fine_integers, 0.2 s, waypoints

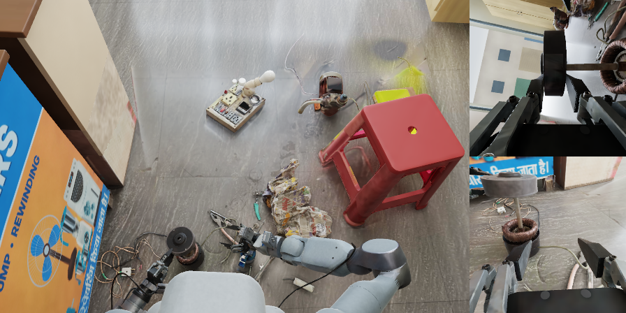R 388 12 175, 26 85 -47, 96 -29 0, 66. L 305 206 200, 88 -48 -4, -13 -17 -98, 29. Camera 20 -23 1560, 46 1 -89, 5 -100 2
38785,1248,17473,-18216,-13484,-11006,6583,30487,20605,19999,-11514,15366,-16851,2875

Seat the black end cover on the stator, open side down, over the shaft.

38784,1212,17457,-18218,-13485,-11020,6638,30504,20811,19801,-11508,15338,-16813,0
